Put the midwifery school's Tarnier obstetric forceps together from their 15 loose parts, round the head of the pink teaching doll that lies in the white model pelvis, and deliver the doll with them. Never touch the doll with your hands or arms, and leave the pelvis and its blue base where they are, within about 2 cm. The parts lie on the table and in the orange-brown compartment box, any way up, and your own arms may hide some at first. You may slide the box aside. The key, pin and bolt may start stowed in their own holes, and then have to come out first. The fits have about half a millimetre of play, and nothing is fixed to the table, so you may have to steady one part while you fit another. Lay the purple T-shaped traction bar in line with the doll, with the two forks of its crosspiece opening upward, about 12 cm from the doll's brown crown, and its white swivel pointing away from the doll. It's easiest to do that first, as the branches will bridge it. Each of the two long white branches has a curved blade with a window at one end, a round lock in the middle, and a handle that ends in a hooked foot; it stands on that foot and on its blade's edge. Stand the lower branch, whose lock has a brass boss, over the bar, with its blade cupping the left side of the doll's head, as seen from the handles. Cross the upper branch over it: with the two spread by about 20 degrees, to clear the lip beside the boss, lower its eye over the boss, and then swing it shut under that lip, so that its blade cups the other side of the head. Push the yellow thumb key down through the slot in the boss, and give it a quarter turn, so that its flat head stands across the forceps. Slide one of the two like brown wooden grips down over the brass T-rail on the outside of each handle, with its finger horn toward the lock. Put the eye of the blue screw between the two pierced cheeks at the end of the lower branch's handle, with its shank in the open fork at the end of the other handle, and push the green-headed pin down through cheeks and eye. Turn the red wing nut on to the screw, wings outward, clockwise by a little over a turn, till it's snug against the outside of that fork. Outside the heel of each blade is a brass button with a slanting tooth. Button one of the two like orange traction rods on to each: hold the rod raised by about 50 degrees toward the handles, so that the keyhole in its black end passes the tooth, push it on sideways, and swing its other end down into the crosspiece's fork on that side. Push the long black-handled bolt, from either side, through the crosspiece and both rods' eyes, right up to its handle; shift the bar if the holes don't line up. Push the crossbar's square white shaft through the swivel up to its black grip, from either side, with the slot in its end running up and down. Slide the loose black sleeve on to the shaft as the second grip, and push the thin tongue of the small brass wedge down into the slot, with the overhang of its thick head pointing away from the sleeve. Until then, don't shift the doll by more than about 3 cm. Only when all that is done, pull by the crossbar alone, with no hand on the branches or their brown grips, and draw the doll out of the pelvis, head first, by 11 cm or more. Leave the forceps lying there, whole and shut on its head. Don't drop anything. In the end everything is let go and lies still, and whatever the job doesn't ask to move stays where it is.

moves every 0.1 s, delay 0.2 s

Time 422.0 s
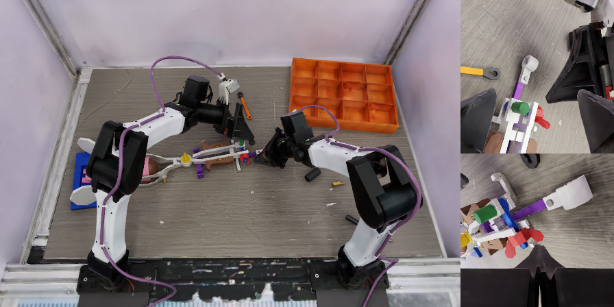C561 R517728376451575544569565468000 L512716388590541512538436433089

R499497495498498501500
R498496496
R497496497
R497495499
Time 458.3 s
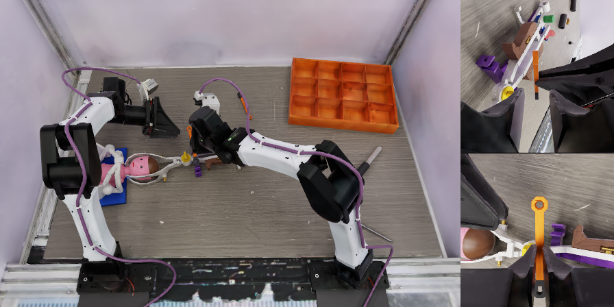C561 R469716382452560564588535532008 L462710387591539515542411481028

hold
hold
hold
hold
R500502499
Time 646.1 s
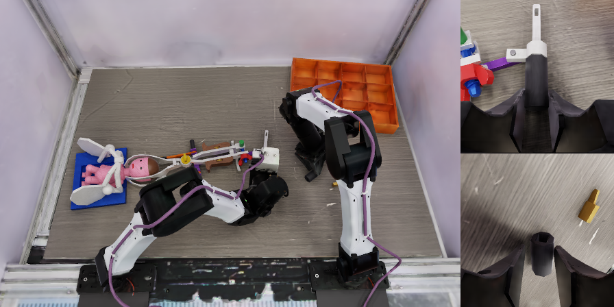C561 R564738368551584480554451432033 L525736373513526596599501487024

R499499499500500500495
R500499499500500500495
R500499499500500500490
R499500500500500501490
R499500500500500501490
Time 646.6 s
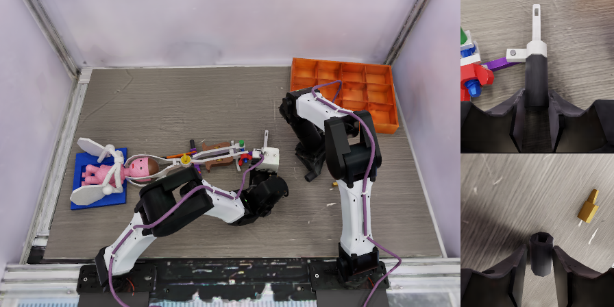C561 R565738368551583480554450432028 L525736373513526596599501487024

R498501501501500501490
R498501501501500501495
R498501501501500501495
R498501501501500501495
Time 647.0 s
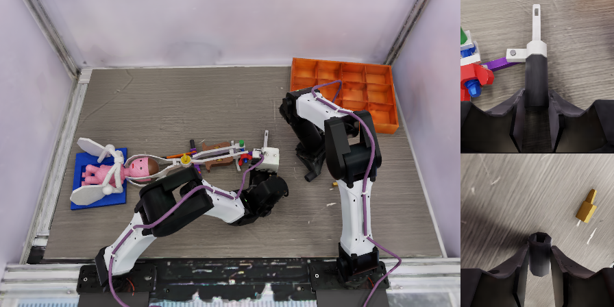C561 R565738368551583479554450432024 L525736373513526596599501487024

R499501501501500501505
R499500501
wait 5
R499499501507500506500
R499498501513500511500
R499498501519500515500
R499498504521500518500
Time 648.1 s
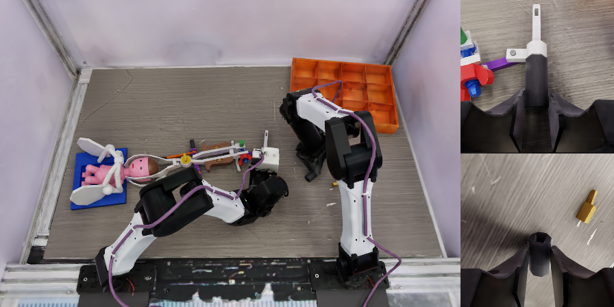C561 R565738367550584482555452431025 L525736373513526596599501487024

R497498509523500520500
R495498512523499520500
R495498513524499520500
R494498513524498520500
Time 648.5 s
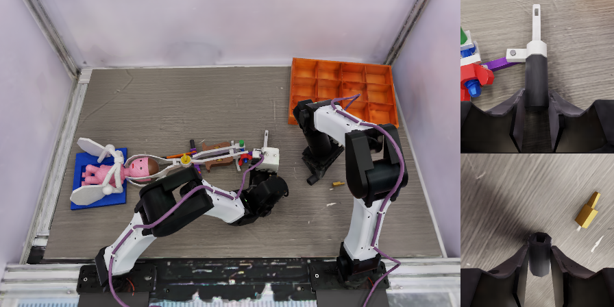C561 R566738365535594500560478423025 L525736373512526596599501487024

R494498514524498520500
R493498515524498520500
R493498515518498515500
R492498515512498510500
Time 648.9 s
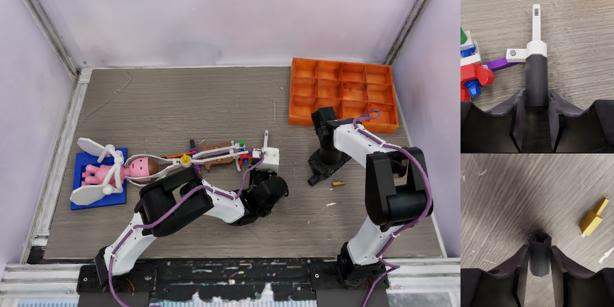C561 R567737364519596519561504421025 L525736373512526596599501487024

R492498515508497506500
R492498515506498504500
R494498513505498503500
R495498513505499503500
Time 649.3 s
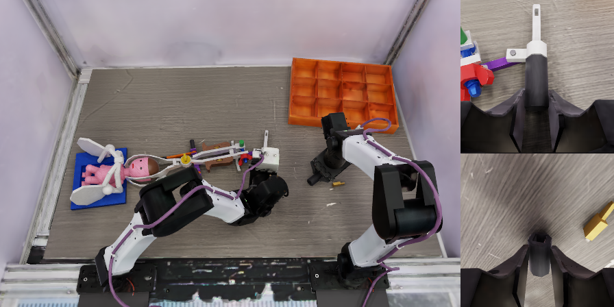C561 R566737364513596525561512422025 L525736373512526596599501487024

R495498511504499503500
R497498507503499502500
R498499504
R500499502
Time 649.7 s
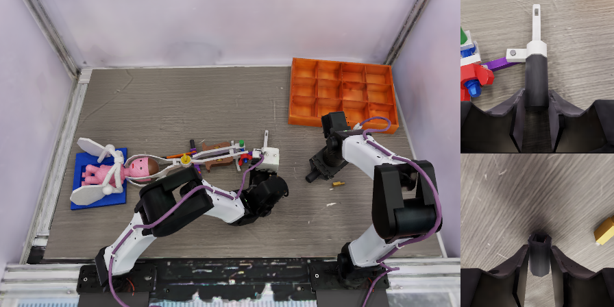C561 R565737367510595529561517423025 L525736373512526596599501487024

hold
hold
hold
R501499499499500500514
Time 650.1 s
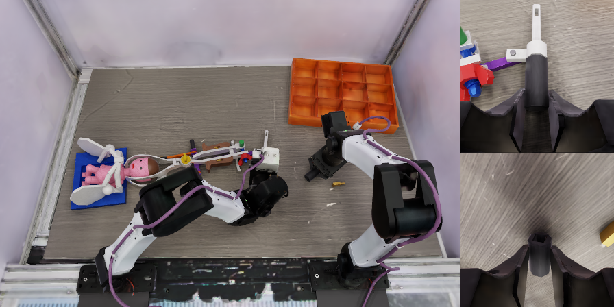C561 R565737368509595530562518423025 L525736373512526596599501487024

R501499499499500500510
R501499499499500500507
hold
hold
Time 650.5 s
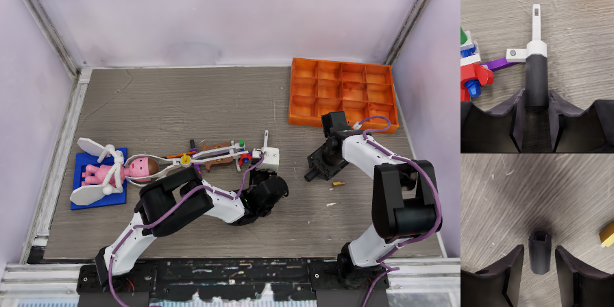C561 R565737368509595530562518423035 L525736373512526596599501487024

hold
hold
R500499502
R500499502
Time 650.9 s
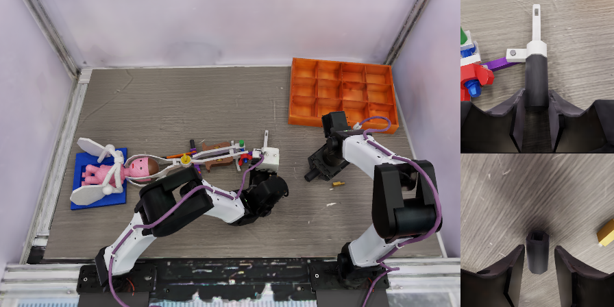C561 R565737367509595529562517423034 L525736373512526596599501487024

R499500503499500497500
R499502502496500495500
R498503502494500493500
R500505500492500491500
